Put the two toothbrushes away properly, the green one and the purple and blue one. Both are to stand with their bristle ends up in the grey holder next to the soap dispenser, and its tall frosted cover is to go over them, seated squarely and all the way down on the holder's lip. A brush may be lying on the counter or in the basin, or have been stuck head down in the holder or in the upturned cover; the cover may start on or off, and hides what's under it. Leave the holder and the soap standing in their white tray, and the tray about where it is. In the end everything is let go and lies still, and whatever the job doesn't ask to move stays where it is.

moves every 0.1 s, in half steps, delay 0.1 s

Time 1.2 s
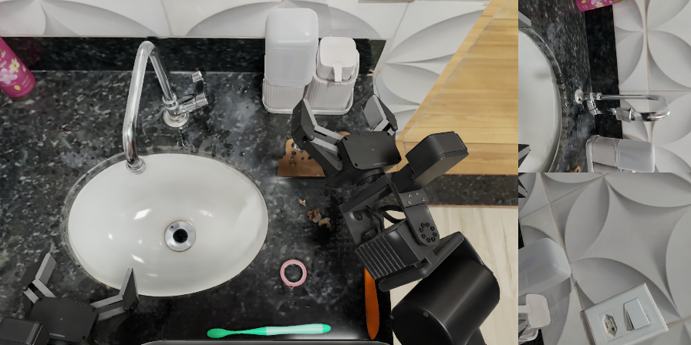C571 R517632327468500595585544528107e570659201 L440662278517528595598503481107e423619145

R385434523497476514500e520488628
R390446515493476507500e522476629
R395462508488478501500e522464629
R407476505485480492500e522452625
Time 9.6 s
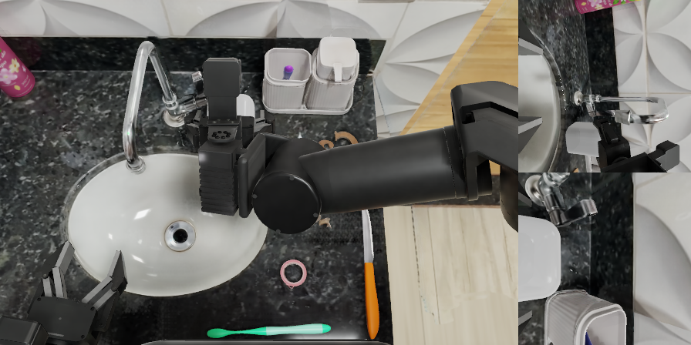C571 R485673335501571571600500499096e564603282 L440662278517527595598503482059e420618145

R500476476 L500502498500500500487
R504454458 Le448490513
R509440447502498502500 Le438488516
R531436447508490505500 L530498503498512498500
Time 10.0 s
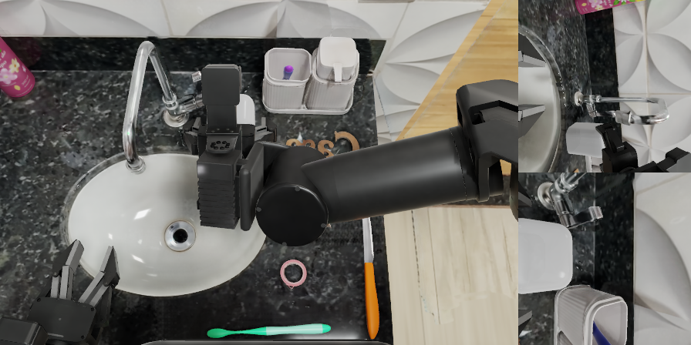C571 R486667328501571571600500499096e568601281 L440662278517527595598503482041e415618146

R559440451512484505500 L547492511497518494500
R593450457515480508500e618446465 L582480522495530489500
R606452460519476510500e638446441 L610476527495540487500
R618452461520476506500 L617468533497542488500e433570586
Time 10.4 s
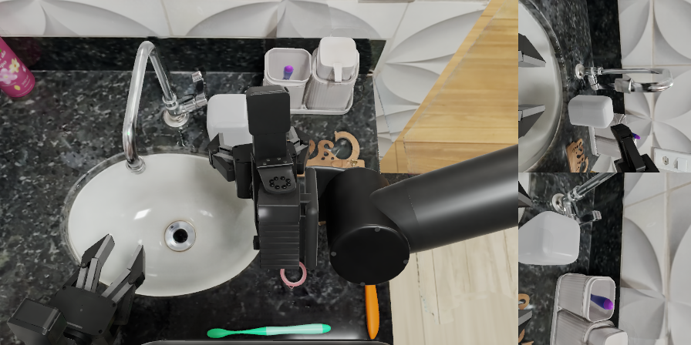C571 R498655318486562577599505514096e586594275 L453661280535531589594496465041e409622152

R618454459520476506500 L615470539499538490500e446582603
R618452461519478508500 L607468553503528494500
R618454461519480510500 L599470562504518496500
R597462473515486508500 L589466579510502499500
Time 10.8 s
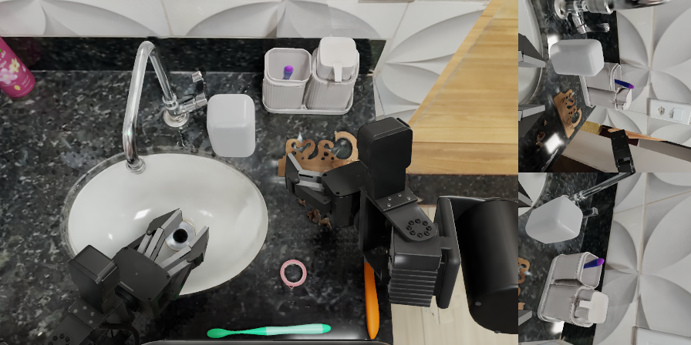C571 R520646310465549580593507536096e615587250 L476658288557530577582488444041e404639170

R576472483510492505500 L580472590512490503500
R537480494506498503500 L575474600515480508500
R516490502 L566476609517472510500
L566478607515470510500
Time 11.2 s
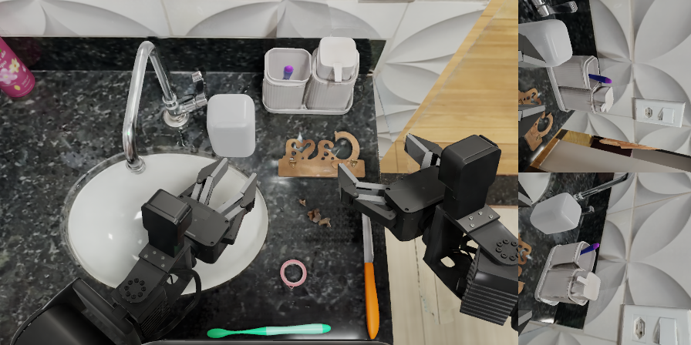C571 R532641306459543581591508541096e627590224 L492654306548526584587495452041e418657193

L562480608515466511500
L548486585513474509500e550512603
L534492560509482507500e518502586
L505500533505488509500
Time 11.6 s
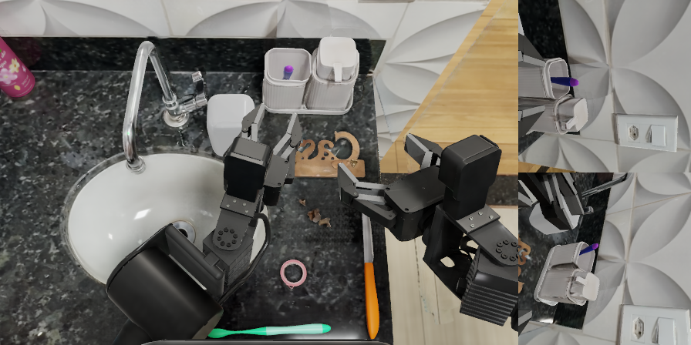C571 R532641306459542581591508541096e627590224 L504650324531521593595502468041e435663211

L495504510502496504500
L486512501
L484514500
L482514500500496504500
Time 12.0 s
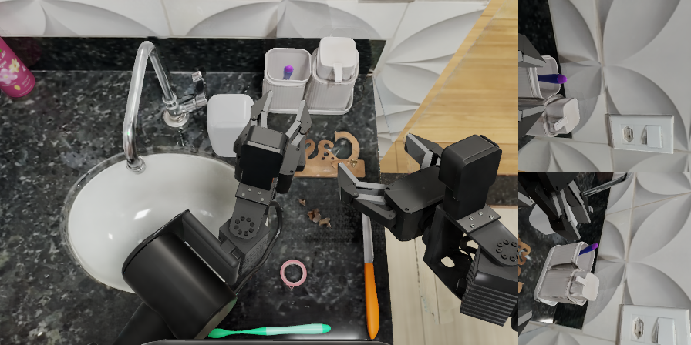C571 R532641306459542581591508541096e627590224 L506648328528518594596504471041e437663217

L482514500500496504500
L488510501
L492506501
L496504500
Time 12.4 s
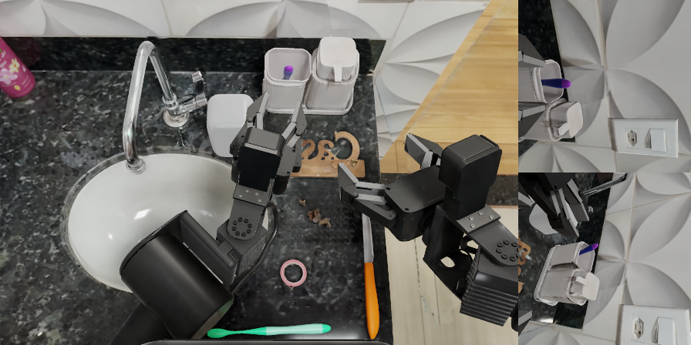C571 R532641306459542581591508541096e627590224 L505649328526519595596505472041e436663217

hold
hold
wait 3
L503504514500500500495
L507506531500500500495
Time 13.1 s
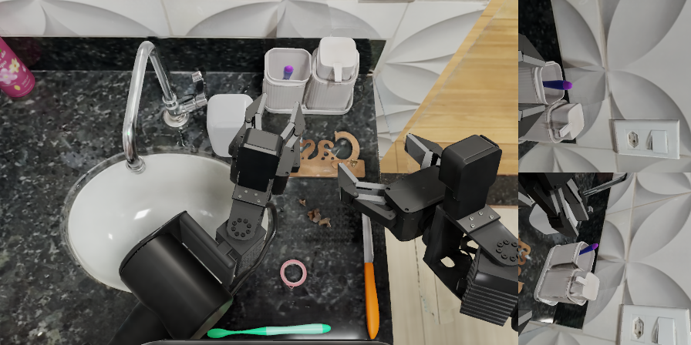C571 R532641306459542581591508541096e627590224 L504650328526519595596506473040e435662218

L515506558e500492562
L519506574e500488580
L513502572
L513498555
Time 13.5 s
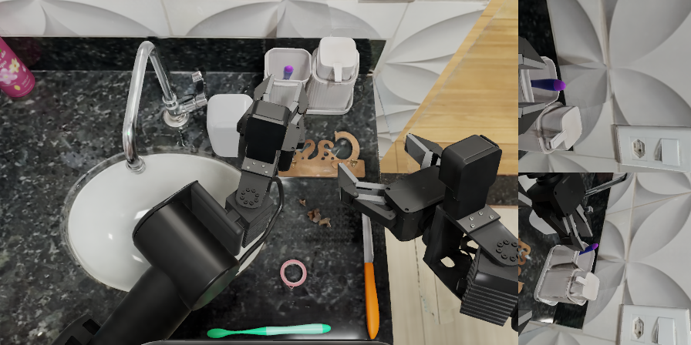C571 R532641306459542581591508541096e627590224 L507653339526520595596505473036e436661227

L511496533
L506496521e480486540
L505496511e477488534
L499494508
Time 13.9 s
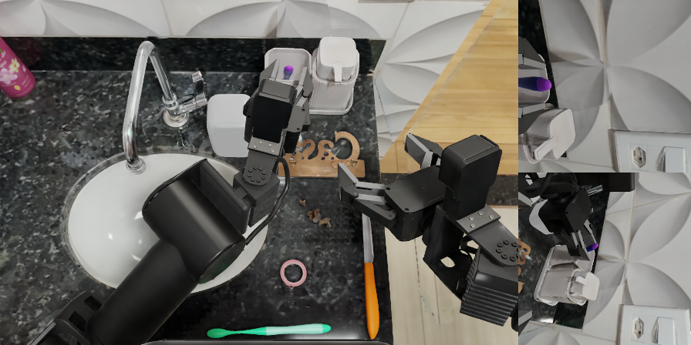C571 R532641306459542581591508541096e627590224 L509654345526520595596504473036e436659234

L502494500
hold
hold
hold
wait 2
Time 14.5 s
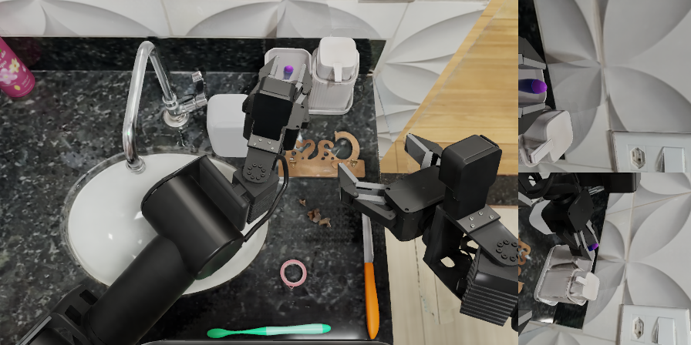C571 R532641306459542581591508541096e627590224 L509653346526519595596505473036e435659235

hold
hold
R498502498500500504460 L500500500500500500464
R496502496497500508460 L500500500500500500464
R493506491494500516460 L500500500500500500477
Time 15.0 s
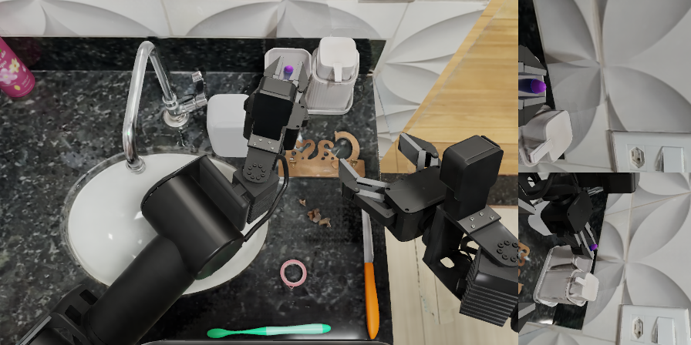C571 R532641306459542581591510541075e627590224 L509653346526519595596505473018e434659236

R489506487494502522471 L500500500500500500488e476490524
R490512483490502525482 L500500500500500500488e471486529
R486512481489502529492 L500500504502500504488
R488512483489504529500 L502480498
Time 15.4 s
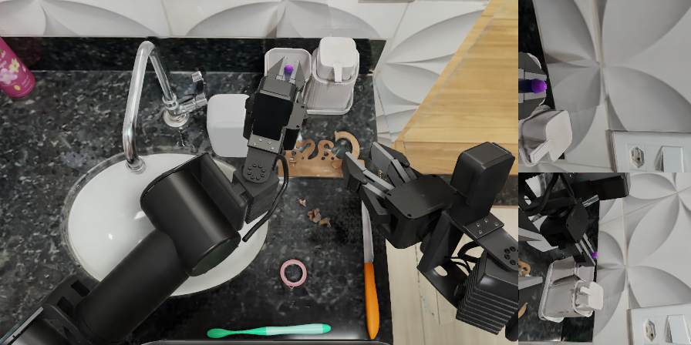C571 R529641304453538579588527540037e627591223 L509653346526519595596506473012e432657239

R484516480489502527500 L505458494498496498490
R484514482489500527500 L505418492502492496490e502482542
R484514480489500527500 L507396489502492498490e509476555
R486512481489502527500 L509382491504494500490
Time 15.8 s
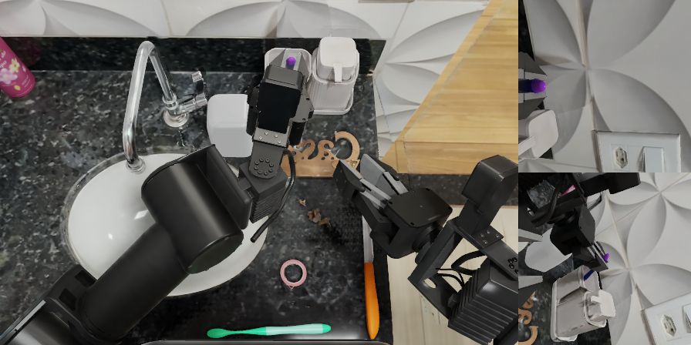C571 R526642300446532578580547536036e627593225 L509644344522520595597506477012e434656242

R484514478489502527500 L509382491502494498490
R484514480489502527500 L503394486501494492490
R482516478489500527500 L498404482499494488490e522474542
R482514478489500529500 L482438476494496477490e498488520
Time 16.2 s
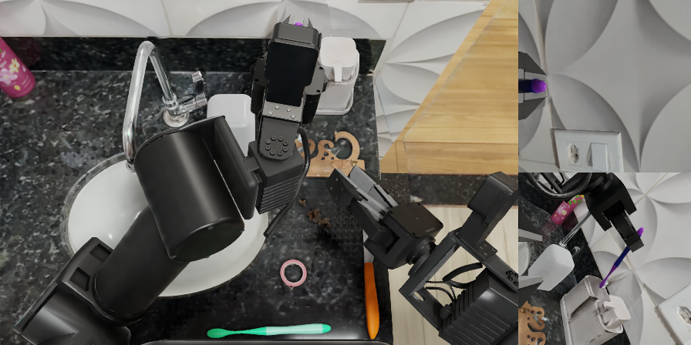C571 R523643297442525577569565531036e625596229 L509623342517521596598503482012e442653248

R484514480489502529500 L466456477493496467490
R484514480489502527500 L453488469486496458490
R482514478489500527500 L449502463482498454490e462524454
R482512480489500527500 L445510463483498452490e449524451
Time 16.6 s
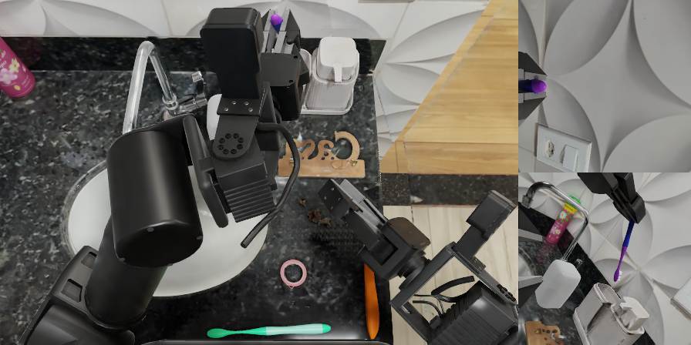C571 R520644294438518577554581525036e623601234 L502615337521522595596475485012e442655245

R482512480489502527500 L441514464484498456490
R482508480491502529500 L450524455480500454490
R480510478491500529500 L455528449481498452490e455520421
R482510480489500529500 L461538444481498452490e446516410
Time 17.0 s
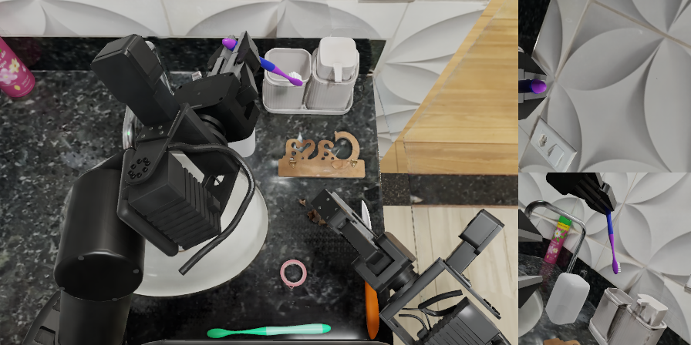C571 R517646290436509577536592519036e620607238 L491617329528524593581441491012e436660230

R482508480489502529500 L468548439480500456490
R482504482491502529500 L475558429478500456490
R482506480491500529500 L479564426476500454490e454490369
R484506482491502527500 L486574418477500452490e445474362
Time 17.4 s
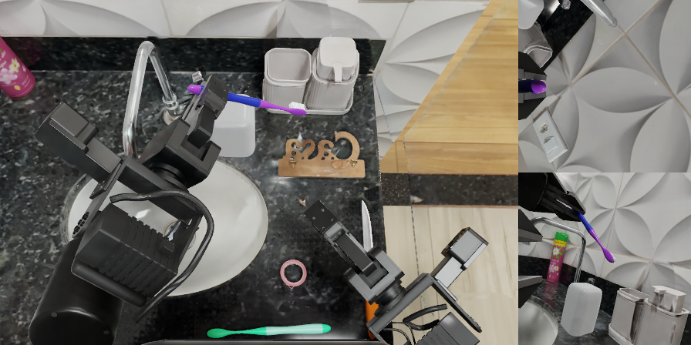C571 R514647287436501577515598512036e617613239 L483624318534522592555417499012e430662207

R482506482489502527500 L492582413476500454490
R484504482491502527500 L495588409473500451490
R484504482491502527500 L493588409473500451490e446428374
R489504489494500520500 L495576427476500461490e438436418
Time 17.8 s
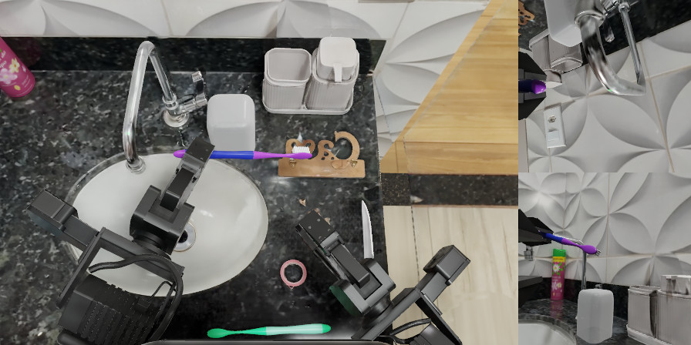C571 R511648283438493578496600505036e615619238 L478636303538517591522403509012e424654179

R493502493497500512500 L506562440481504472490
L507536467485504485490
L508526485488504495490
L511512495492504497490
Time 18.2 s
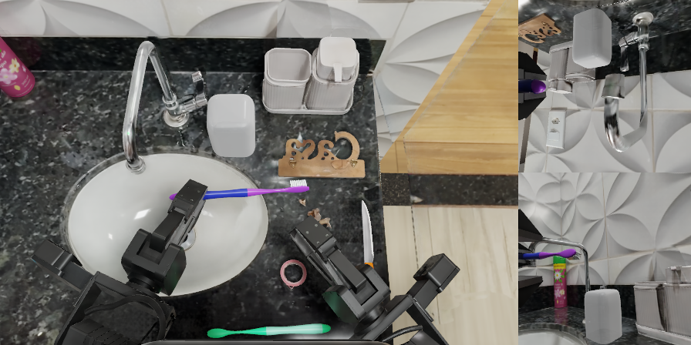C571 R510649282439490579488599503036e614622237 L477644294541518590507402516012e418645167

L510510497494504497490
L510508497494504497490
L510508497494504497490
L508506497496502498490
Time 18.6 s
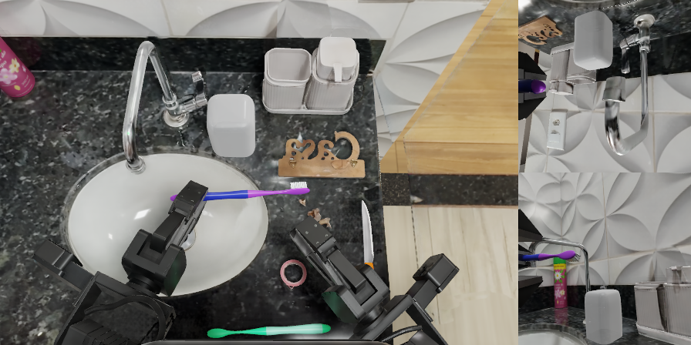C571 R510649282439490579488599503036e614622237 L477645294541519589507402517012e417645167

L504504498
hold
hold
hold
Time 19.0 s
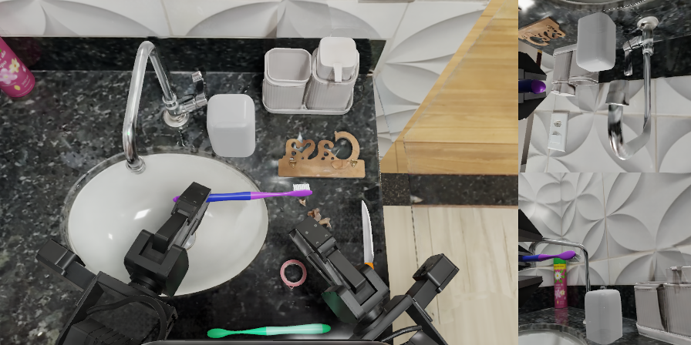C571 R510649282439490578488599503036e614622237 L478645293542519589506402518012e417645168

hold
R491498509500500498490
R484496521500500498490
R470488539502500498493
R463486553502500496500
R465484547
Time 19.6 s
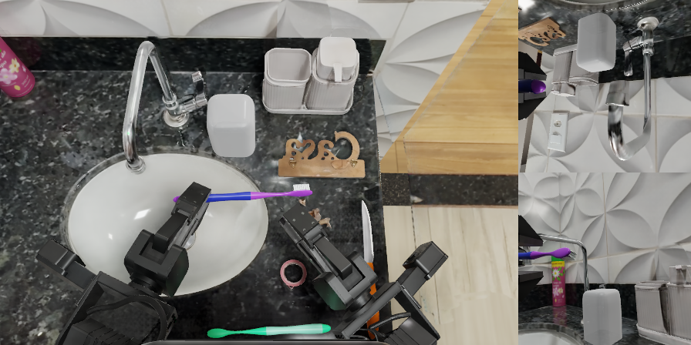C571 R507649286439492579490599502027e611623240 L478645293542520589506402519012e417645168

R474488538
R484494523
R491494513
R495498508
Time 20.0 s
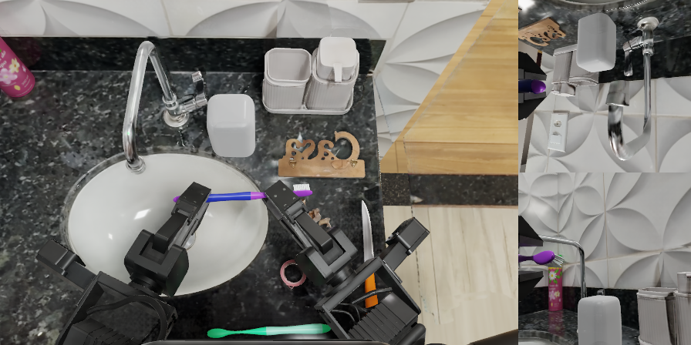C571 R501647294438491578490599503026e607625246 L478645293542520589506402519012e417645168

R498498504
hold
hold
hold
R502500502500500498474
